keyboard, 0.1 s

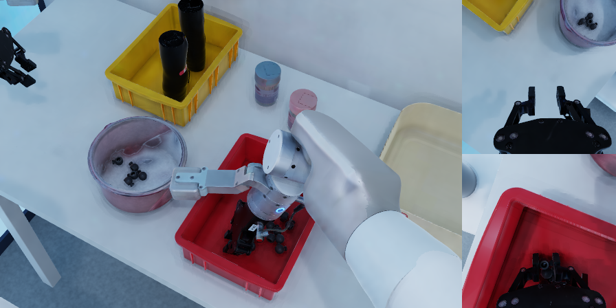R 1 832 425, -35 93 3, 8 0 100, 18. L -337 670 652, 46 88 8, 16 0 -99, 27. Camera 853, 0 81 59, 100 0 0

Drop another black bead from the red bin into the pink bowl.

R> d5 r10 x18
